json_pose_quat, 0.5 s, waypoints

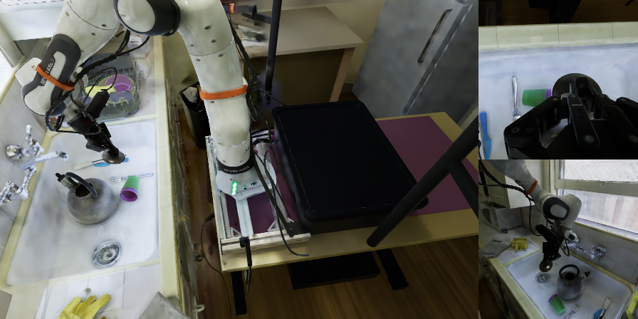R 416 -118 345, -39 16 -91, 8 99 14, 17. Camera 81 607 1058, -11 -64 -76, -99 17 0
{"arm": {"position": [0.416, -0.118, 0.345], "rotation": [0.203, -0.024, -0.976, -0.077], "gripper": 0.017}}

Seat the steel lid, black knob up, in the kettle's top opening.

{"arm": {"position": [0.451, -0.151, 0.337], "rotation": [0.218, -0.285, -0.922, -0.143], "gripper": 0.000}}
